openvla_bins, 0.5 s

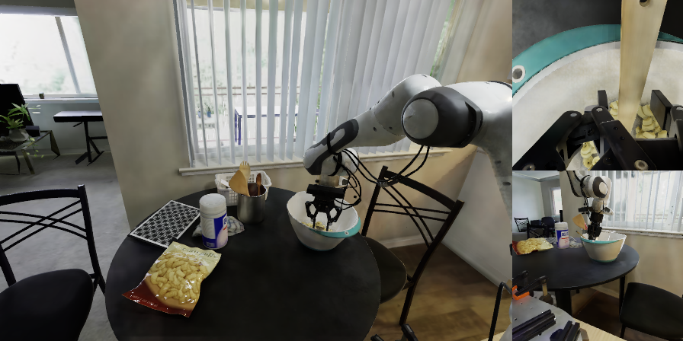R 250 220 963, -9 98 16, -94 -13 31, 46. Camera 736, 2 -91 -42

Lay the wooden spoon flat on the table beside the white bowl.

128 128 128 128 128 128 131
